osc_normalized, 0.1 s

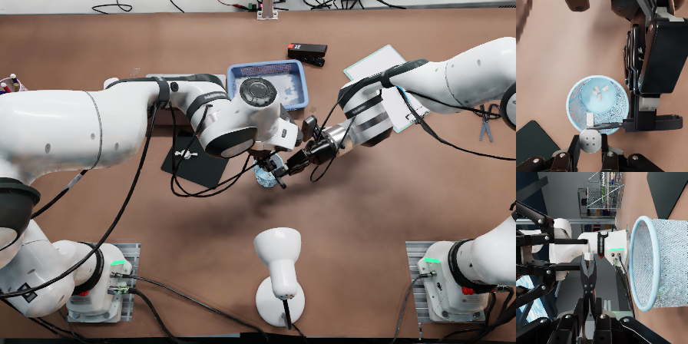R 248 -17 152, -49 87 0, -1 0 -100, 17. L 284 39 168, 0 0 -100, -86 -51 0, 27. Camera -46 29 1028, 32 2 -95, -1 -100 -2

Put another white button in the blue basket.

[0.002, 0.002, 0.001, 0.000, 0.000, 0.000, 0.63, 0.000, 0.000, 0.000, 0.000, 0.000, 0.000, 0.99]
